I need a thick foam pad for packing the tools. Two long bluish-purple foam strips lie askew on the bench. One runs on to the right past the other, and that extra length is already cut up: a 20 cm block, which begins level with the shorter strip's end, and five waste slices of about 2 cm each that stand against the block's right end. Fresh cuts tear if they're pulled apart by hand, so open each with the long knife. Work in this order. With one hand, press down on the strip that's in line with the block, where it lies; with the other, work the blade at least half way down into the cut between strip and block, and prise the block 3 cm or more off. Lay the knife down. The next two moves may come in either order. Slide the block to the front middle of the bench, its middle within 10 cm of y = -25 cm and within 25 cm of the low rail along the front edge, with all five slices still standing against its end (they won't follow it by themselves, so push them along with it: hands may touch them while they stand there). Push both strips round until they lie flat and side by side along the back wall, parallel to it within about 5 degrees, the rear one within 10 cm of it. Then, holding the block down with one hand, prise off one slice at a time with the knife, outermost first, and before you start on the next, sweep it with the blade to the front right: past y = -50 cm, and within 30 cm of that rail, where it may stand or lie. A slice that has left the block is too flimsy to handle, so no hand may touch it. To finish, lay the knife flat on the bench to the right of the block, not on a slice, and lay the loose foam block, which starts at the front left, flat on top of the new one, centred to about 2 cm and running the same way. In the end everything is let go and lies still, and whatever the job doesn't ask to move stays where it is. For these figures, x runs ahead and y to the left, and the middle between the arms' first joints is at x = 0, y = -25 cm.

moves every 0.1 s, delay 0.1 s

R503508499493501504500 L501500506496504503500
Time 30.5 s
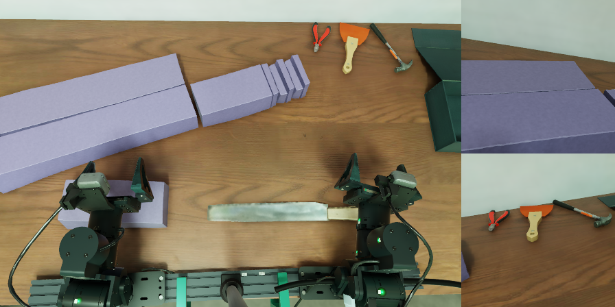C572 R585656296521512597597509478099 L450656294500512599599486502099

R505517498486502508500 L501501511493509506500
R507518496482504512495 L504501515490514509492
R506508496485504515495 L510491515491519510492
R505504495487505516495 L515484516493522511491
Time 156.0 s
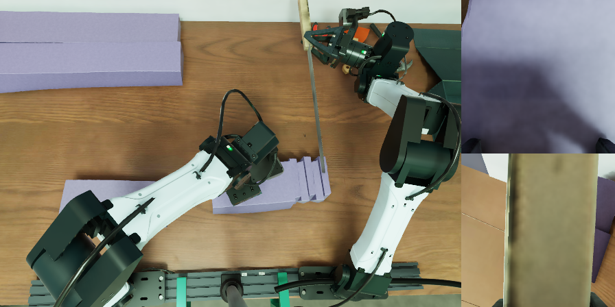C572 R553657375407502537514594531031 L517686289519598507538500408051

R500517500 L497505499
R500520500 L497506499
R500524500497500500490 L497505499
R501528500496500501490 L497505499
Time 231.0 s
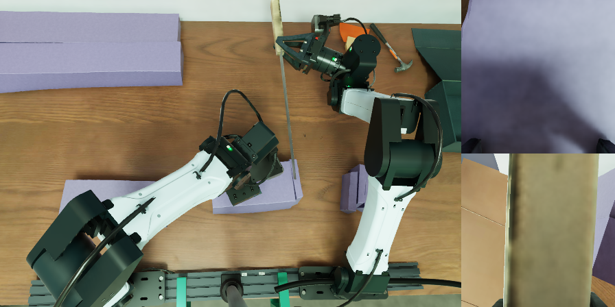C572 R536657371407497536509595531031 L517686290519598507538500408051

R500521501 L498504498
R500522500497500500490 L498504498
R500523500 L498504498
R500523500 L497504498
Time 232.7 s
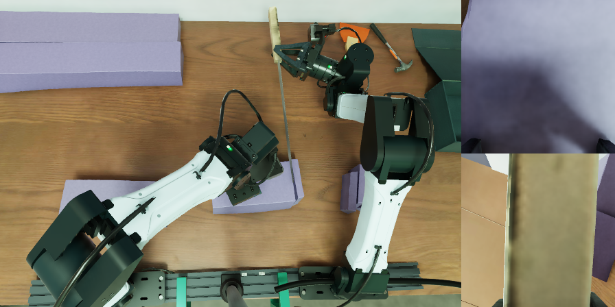C572 R536665370407498536509595530031 L517686290519598507538500408051

L498504498
R501508493 L498504498
R503517486 L498504498
R505523482 L497504498
R506526482 L498504498
R505522488 L498504498
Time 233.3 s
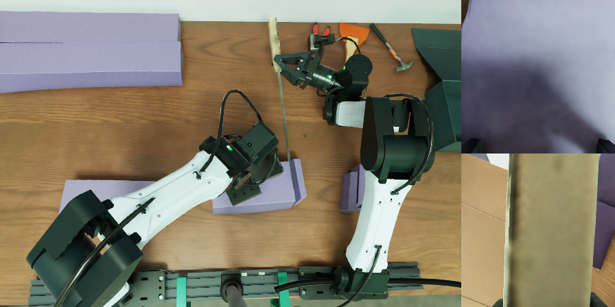C572 R537670365407498536509595531031 L517686290519598507538500408051

R503517495 L497504498
R510508499500501500490 L497505498
R517502500500502500490 L498505498
R529499499500504499490 L498504498
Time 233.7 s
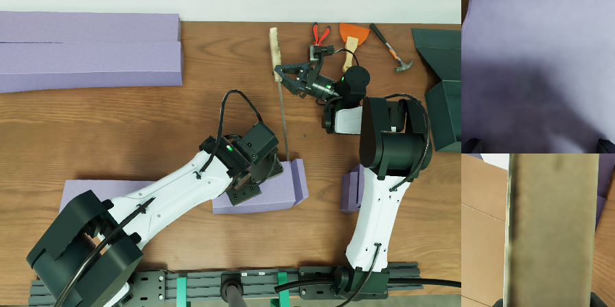C572 R539675363407498537510595529031 L517686290519598507538500408051

R537499498500505499490 L497504498
R541496498501506498490 L497504498
R542492498502505498490 L498504498
R540489497503505497490 L498504498
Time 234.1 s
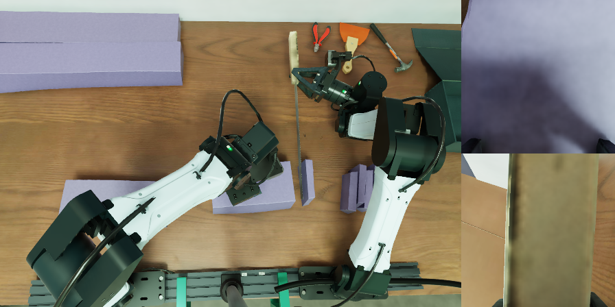C572 R552679363410500544512596525031 L517686290519598507538500408050

R537485496504504497490 L498504498
R535482496505503497490 L498504498
R534477496507503496490 L498504498
R534475496507503496490 L498504498
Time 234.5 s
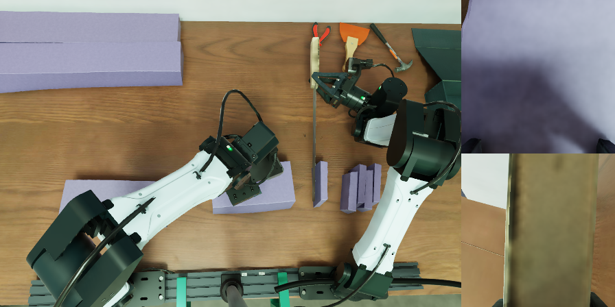C572 R566682363414502551515597521031 L517686290519598507538500408050

R537475496507503495490 L498504498
R539475496507503495490 L498504498
R540475496508504495490 L498504498
R540473496509503495490 L499494500501500498500
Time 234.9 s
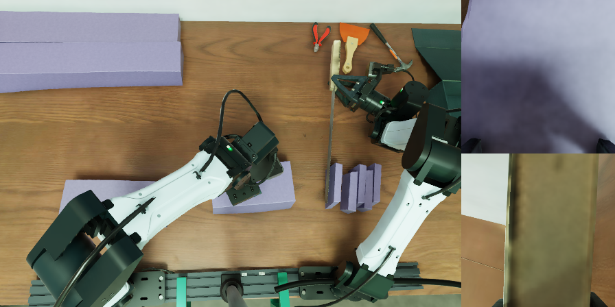C572 R579682361418504558518597518031 L517686290519598507538500408050

R539473497508503495490 L501484501503500496500
R532472498508502494490 L502470502506500492500
R527469501509501494490 L504456504510500488500
R515466503511499493490 L505458505509500489500
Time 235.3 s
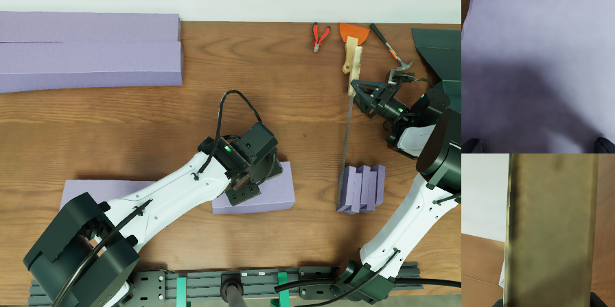C572 R592684359423506563520597514031 L516684289520598508538500408050

R492462503509495488490 L497459509506494489492
R472461501508492482490 L486465512501487491492
R471455503516492477490 L485468511500486491500
R468454508522491473490 L482469510499486490493
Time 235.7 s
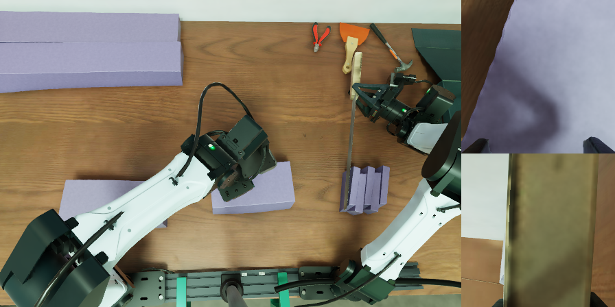C572 R591683357422514561521598505031 L512678292522597512545501411043

R470464507517492475490 L476471509499485489493
R470470506514493476490 L469472510498484489500
R472469507514494475490 L467474508499485490492
R473468508514494476490 L467476508499487490492
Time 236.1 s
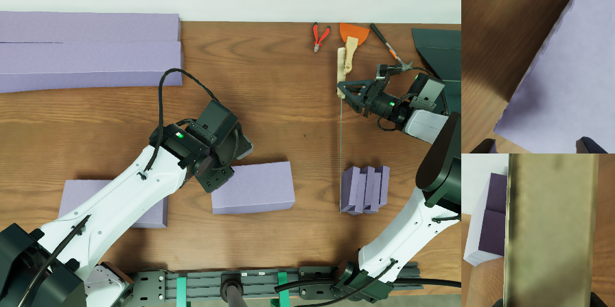C572 R580681355421528555540591510031 L500674295524596512560496420035

R474469507512494477490 L467478507500489490500
R482471508511495483490 L480480505501493491500
R483473508510496484490 L480481503502495492493
R483474508509497484490 L475482503502495492493
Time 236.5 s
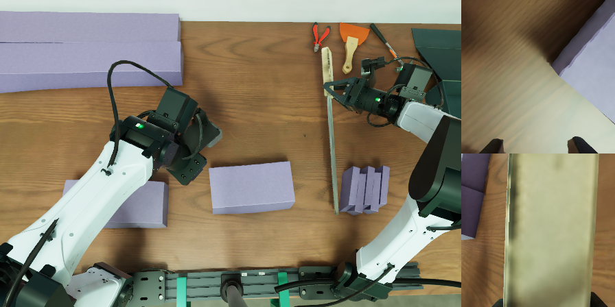C572 R572681354425542551555582514031 L488673297525596511571490430028

R478474506508496482490 L467483505502493492500
R481473506508496486490 L479482505504496493500
R483476506507497486490 L480483504504497493492
R485479505506498485490 L475484503503496493492
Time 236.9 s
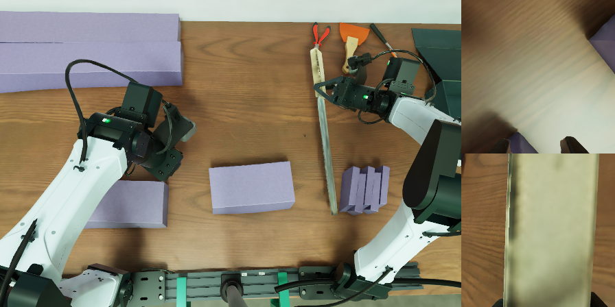C572 R567681354430553549567573516031 L476673298527596511577485438022

R482480505506498484490 L466485504503494493500
R485477506507498487490 L479485504505497494500
R488479505506499487490 L480486504505497494493
R489483504505499486490 L475487502504496494493
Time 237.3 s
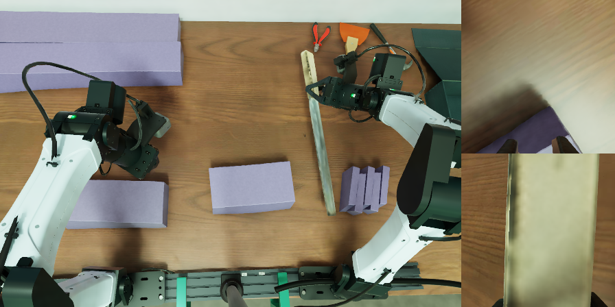C572 R562683354438563547576563517031 L465673299528595510582481446015

R487485503504499484490 L466489503503494495500
R488482504505499488490 L478489504504497496500
R491482506506500487490 L478491505504498496500
R494483506505500486490 L473491505504496495500
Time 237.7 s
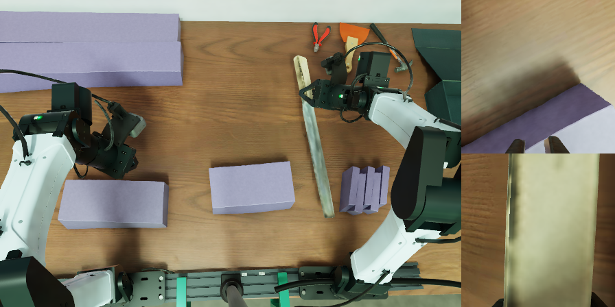C572 R559686353447572545584552516031 L454673298529595510586478454010

R493485504505500484490 L464492505504494495500
R493482505505500488490 L476489508505497496500
R496482507506501488490 L476488508506497497490
R499483507505502486490 L471487509507496497490
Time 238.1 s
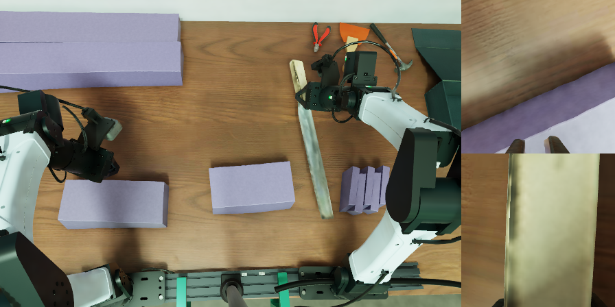C572 R558689352458579544590540515031 L443676295532594508589473463005

R498486506505502484490 L462488508506493498500
R497483507505501488490 L473487510507496499500
R500483508505502488490 L473488508507496499500
R504485508505503486490 L468489505506495499500
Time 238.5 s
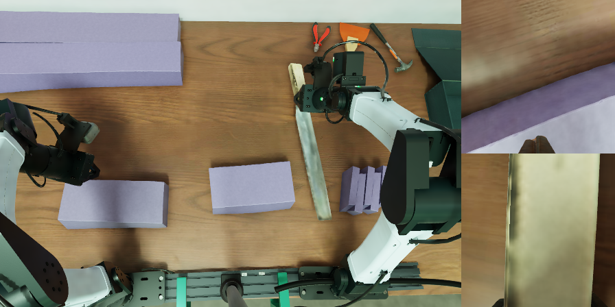C572 R558691351469585543595528513031 L433677293534594509591470472000

R504487509505503484490 L460492502505492499500
R502486509505502488490 L471491505506495500500
R505487509504503487490 L472492502506495500500
R509490509504504486490 L469493498505494500500
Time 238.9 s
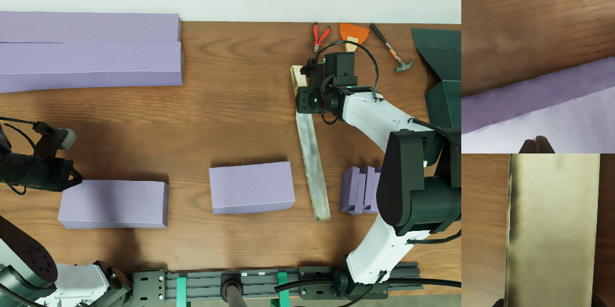C572 R560693351482588543598515510031 L423680290535593510592467481000

R509491509504504485490 L464495494505491500500
R507491509504503487490 L471493498505494501500
R503490509503502492490 L477492498505495502500
R500490509503501495490 L480492498505496503500
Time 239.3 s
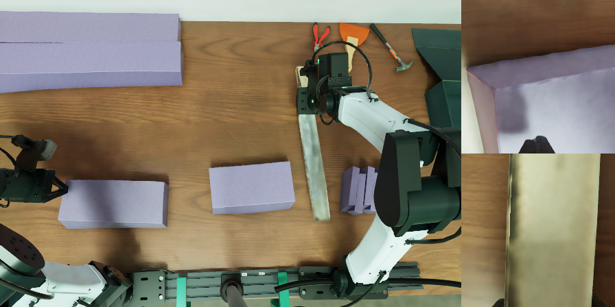C572 R562693351494590544600503506031 L415682284538592511593463492000

R498490509503500497490 L480493496504496503500
R496489509503499498490 L483494496504497503500
R496489509503499499490 L486495497503497502500
R496491508503499499490 L489495499503498502500
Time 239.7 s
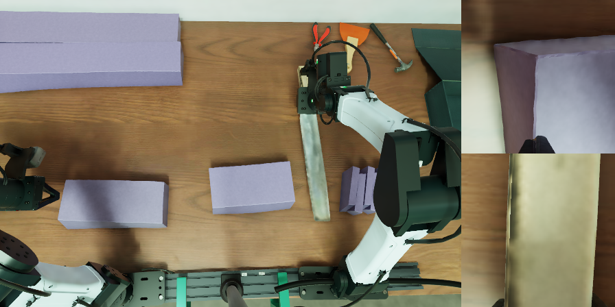C572 R563693352497589545600501506031 L410683281537592513593463497000

R498494505 L490495499503498502500
R499497502 L491495499503498502500
R500498502 L491495499503498502500
R500498502 L491496498503498502500
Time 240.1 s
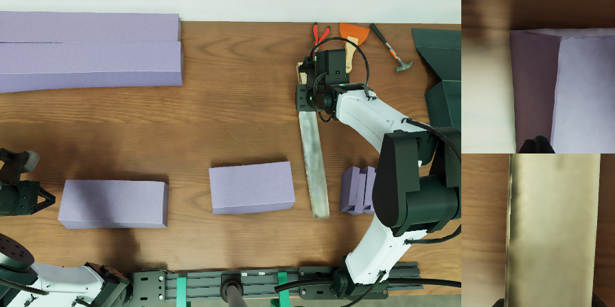C572 R562692353498589546600500506031 L408683279537592514593463500000

R500498502 L493496500503499502500
L495495502503500502500
L497494504503500502500
L497494504503500502500
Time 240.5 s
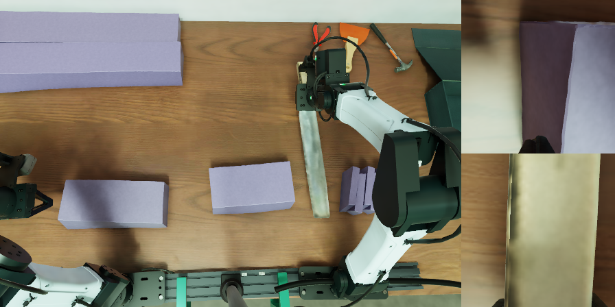C572 R562691353498589546600499506031 L407684277537592514593463501000

L497494504503500502500
L497494504503500502500
L497494504503500502500
L497494504503500502500
L497494504503500502500
L497494504503500502500
L498495504
L498495504
L498496503
L499498502
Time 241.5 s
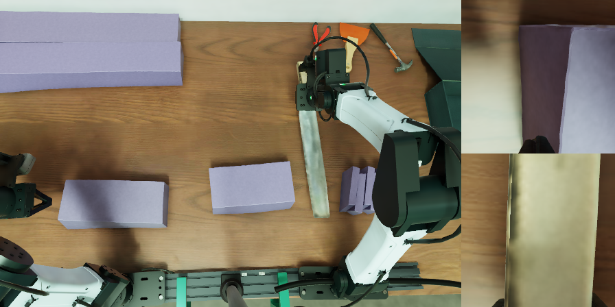C572 R562691353498588547600499506031 L407683278536592516593463500000

L498499502
L498499501
L499499501
L499499501
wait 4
R500513500
R500527500
R500531495
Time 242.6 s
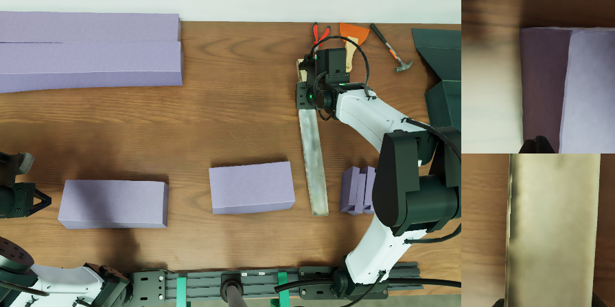C572 R562691356497587550600500506031 L406683278536592516593464500000

R501532485493500499490
R501526483493500499490
R501520487495500500490
R501519487495500500490
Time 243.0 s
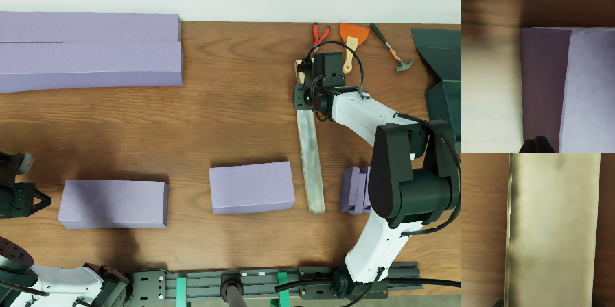C572 R562695357497586550600500506031 L406683278536592516593464500000

R501519485495500500490
R501518485495500499529
R501517485495500499529
R501516486495500500523
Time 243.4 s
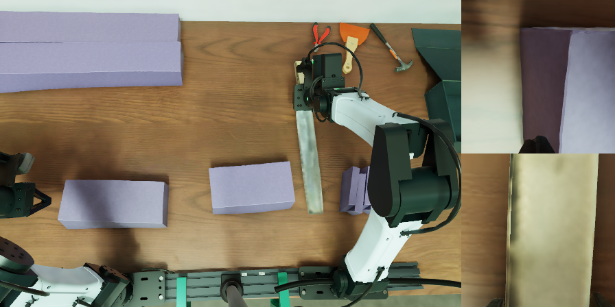C572 R562696357497586551600500506047 L406683278536592516593464500000

R501516485495500500500
R501514487495500500500
R501509492497500500500
R500505496
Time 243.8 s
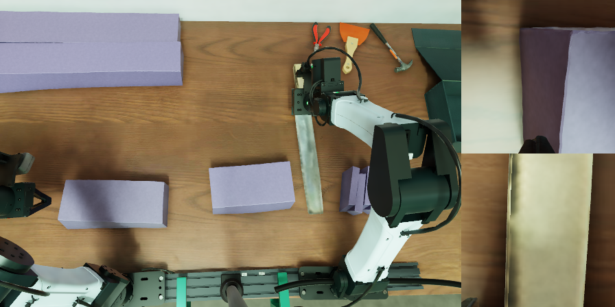C572 R562698354497588548600500506059 L406683278536592516593464500000

R500487491
R501468486
R493456485499492499495
R484444492503484498495
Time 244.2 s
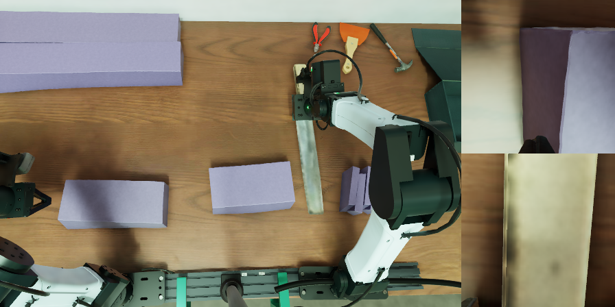C572 R563699348498591541600499507058 L406683278536592516593464500000

R474448492504478498492
R465452492504475498494
R469457496505479499500
R467459496506480500494
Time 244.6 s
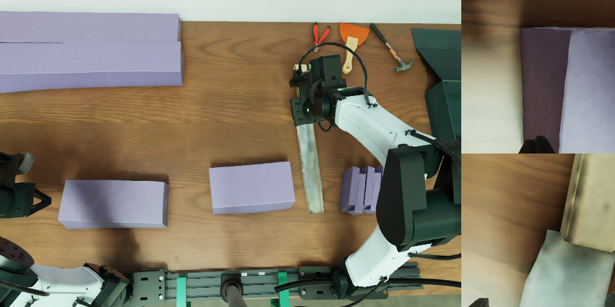C572 R557690341494593535597496525049 L406683278536592516593464500000

R466461492506481500494
R463462487505481500500
R461464485505482500494
R462467483504483501494
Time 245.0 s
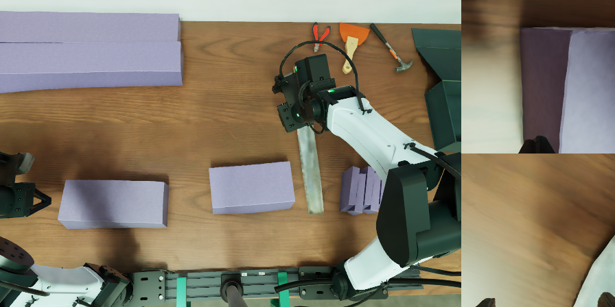C572 R547684335490594532590495544042 L406683278536592516593464500000

R461470481503483501500
R471473488504487501500
R470474487504488502494
R469475484504487501494
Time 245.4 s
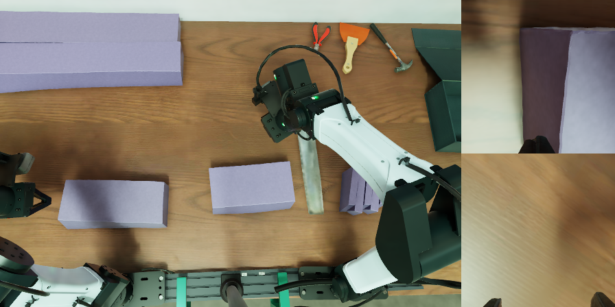C572 R536681328487595528581494558036 L406683278536592516593464500000

R463474479503486501500
R471476486503489502500
R472477487503489502495
R469477485504489502495
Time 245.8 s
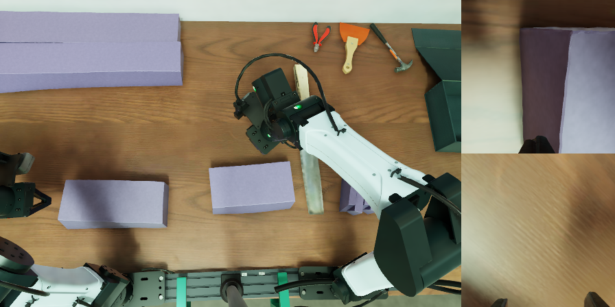C572 R527680320485596524573494568031 L406683278536592516593464500000

R461475481504486502500
R469474487504489503500
R470475488504490503494
R468476486504489502494
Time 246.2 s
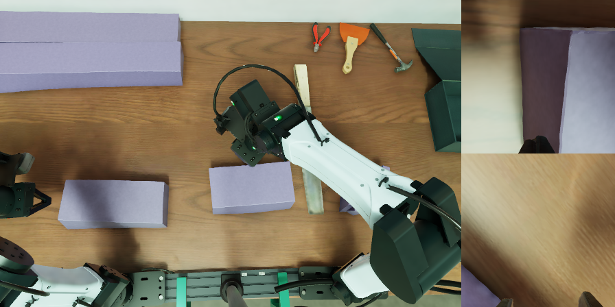C572 R518680313484597519563495577026 L406683278536592516593464500000

R461478480504487502500
R469479487504490503500
R472483487503490502500
R470485485502489501500
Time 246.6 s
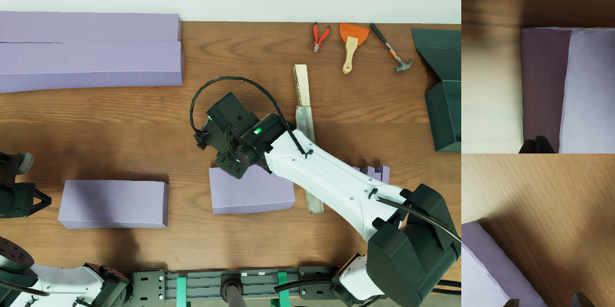C572 R508678305482597517553495585022 L406683278536592516593464500000

R463487479501487500500
R470490485501490501500
R472495485501489500500
R471496482500488500500
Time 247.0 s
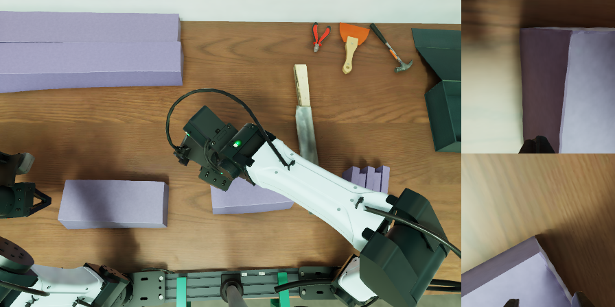C572 R499677298482597513542495591022 L406683278536592516593464500000

R464497477499485499500
R472495484500488500500
R473496484500488501500
R474497483499487501500
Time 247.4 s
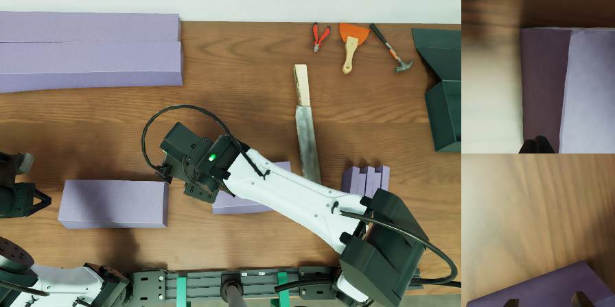C572 R491680290484598509529496596022 L406683278536592516593464500000

R472498481498486501500
R476498484498488501500
R480498487498489501500
R482497489499489502500
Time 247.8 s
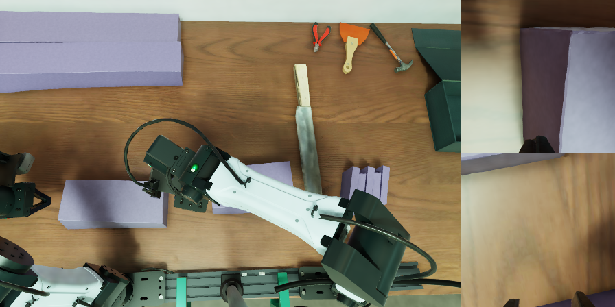C572 R486682285485599505517497599022 L406683278536592516593464500000

R483497490499490502500
R485496491499491502500
R486495493499492502500
R487495493498493502500
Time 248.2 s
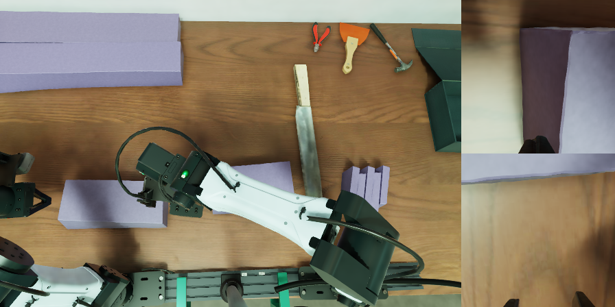C572 R483684281486599503508498600022 L406683278536592516593464500000

R486496493498493502500
R486496493498493503500
R488495494499495503500
R489493497499496503500
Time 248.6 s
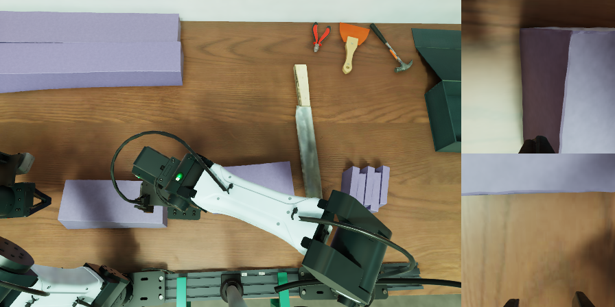C572 R482685280487599501503499600022 L406683278536592516593464500000

R490492498499497503500
R491492499500498503500
R491492499500498503500
R492492499500499503500
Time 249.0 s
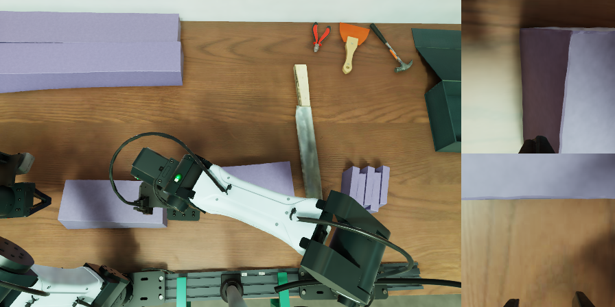C572 R481685279487599501501499600022 L406683278536592516593464500000

R493493499
R496496499
R498497500
hold
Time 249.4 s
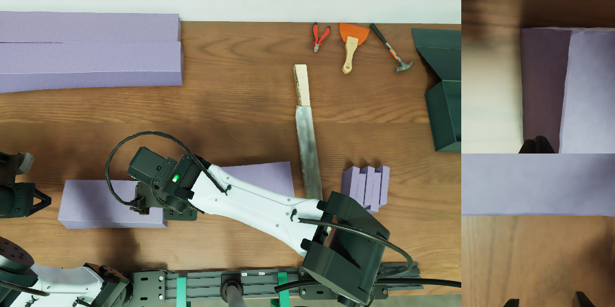C572 R479684279485599500500500600022 L406683278536592516593464500000

hold
hold
hold
R499509500 L500510499
R497519499500499500500 L500519499500499500500
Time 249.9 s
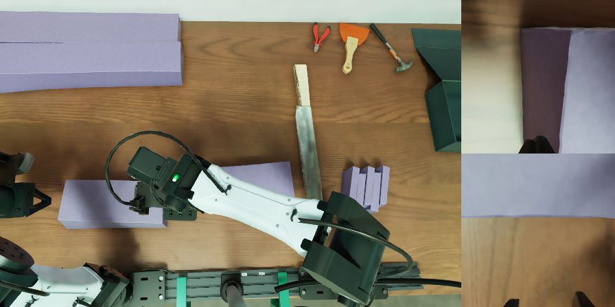C572 R479683279484599500500500600022 L406683278535592517593464500000

R497528498 L504527497
R503535495498499497500 L511532492496498495500
R507532493498499496500 L513529491495498494500
R506522494498499496500 L514522491495498493500
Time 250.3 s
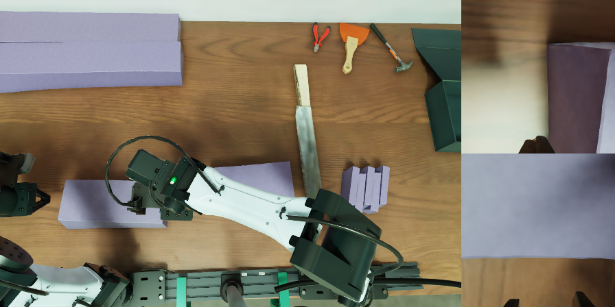C572 R476688280482598501499498600022 L404687280530593520595469499000

R504513495499499497500 L514515491496499494500
R499510496 L517513492496499494500
R496508497 L520512492496500495500
R495506499 L518510493497499495500
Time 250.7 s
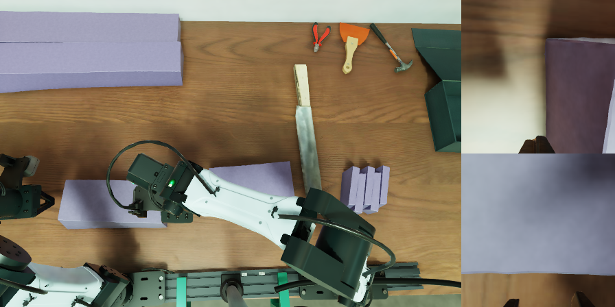C572 R476691278483599500498499600022 L405690279532593519595467501000

R494503500 L517508494498500496500
R493502501 L516505495498499497500
R493503500 L518504496
R493504500 L518504496
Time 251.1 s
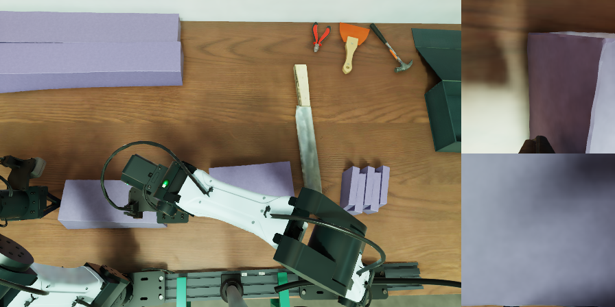C572 R473692278483599500497499600022 L408691278533593517594466501000

R494504500 L517505496
R495503500 L514505495499499497500
R496503500 L514506494498500496500
R497503500 L514506494498500496500
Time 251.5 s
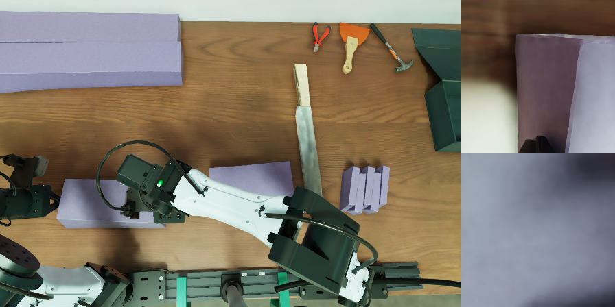C572 R472692278484599500496500600022 L409690279531593519595468501000

R497503500 L513506494498500496500
R497503500 L513506494498500496500
R498503500 L514506494498500495500
R498503500 L513506494498500495500
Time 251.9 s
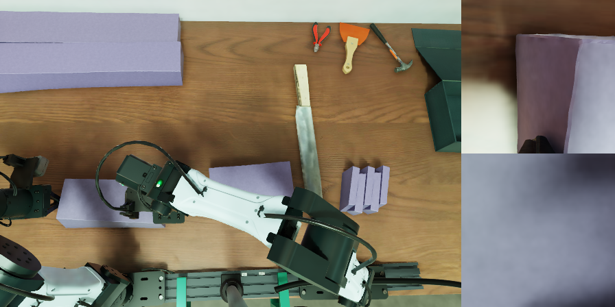C572 R472692278485599500497500600022 L409690279530593519595469501000

R498503500 L512506494498500495500
R498503501 L512505495498500495500
R498502500 L512505495497500495500
R498491500 L512494495497500495500
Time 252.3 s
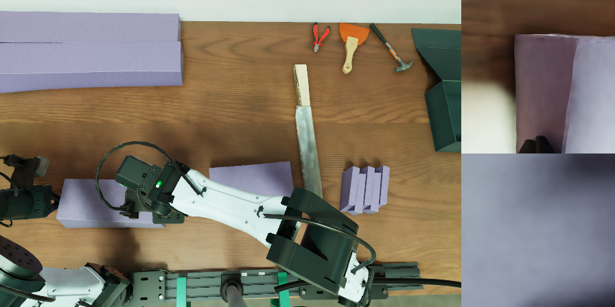C572 R472692278485599500498500600022 L409690279530593519595469501000

R498480500 L511483495497500495500
R496471501 L510474497499500496500
R489462504501500506500 L503468504
R488458504502500507500 L503467507503500499500
